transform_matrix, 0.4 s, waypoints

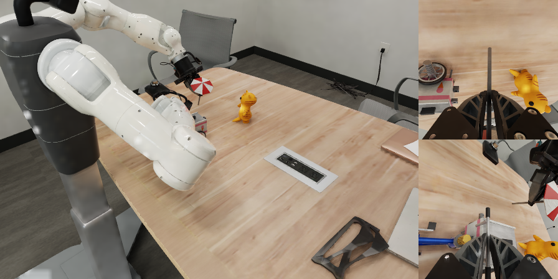R 382 -54 114, 61 53 -59, 75 -14 65, 5. L 558 41 133, 14 -61 -78, 99 2 15, 6. Camera -241 -856 752, 56 59 -58, 72 -69 0
right matrix: -0.264 0.751 0.605 0.382 0.834 -0.138 0.535 -0.054 0.485 0.646 -0.590 0.114; gripper: 0.005
left matrix: 0.077 0.988 0.135 0.558 0.788 0.023 -0.615 0.041 -0.610 0.154 -0.777 0.133; gripper: 0.006

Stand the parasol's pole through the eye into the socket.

right matrix: -0.261 0.752 0.605 0.382 0.837 -0.136 0.530 -0.056 0.481 0.644 -0.595 0.113; gripper: 0.000
left matrix: 0.086 0.990 -0.112 0.482 0.496 -0.140 -0.857 -0.057 -0.864 0.018 -0.503 0.197; gripper: 0.000
